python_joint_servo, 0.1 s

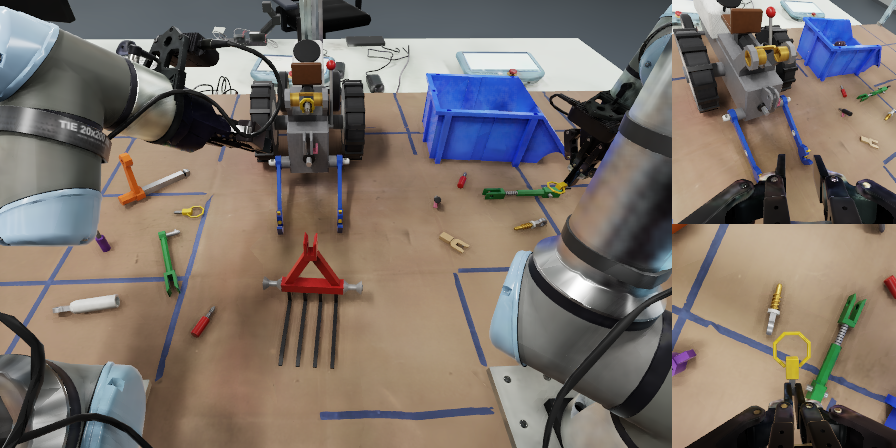R joints 53 -81 120 -127 -82 -151, 466 -512 86, 2 15 -99, 91 41 8, 5. L joints -92 -71 -149 -9 59 11, 379 87 238, 56 -54 -64, -50 -83 25, 27. Camera -127 -1 562, 71 -5 -70, -5 -100 1
right.servo_j([0.932, -1.406, 2.099, -2.215, -1.428, -2.641])
right.gripper.move(0.005)
left.servo_j([-1.604, -1.236, -2.601, -0.152, 1.034, 0.200])
left.gripper.move(0.027)

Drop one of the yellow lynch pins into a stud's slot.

right.servo_j([0.998, -1.537, 2.152, -2.065, -1.273, -2.514])
right.gripper.move(0.000)
left.servo_j([-2.089, -1.536, -2.556, 0.433, 1.510, -0.451])
left.gripper.move(0.026)
